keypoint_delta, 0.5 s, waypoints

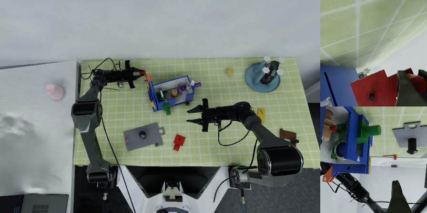R 84 848 247, -87 49 8, -6 5 -100, 33. L -154 930 518, 77 51 38, -18 -40 90, 16. Camera 999, -5 94 33, 100 6 0

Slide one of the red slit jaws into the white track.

R500500499500500505499501496 L503501478503496495501484521
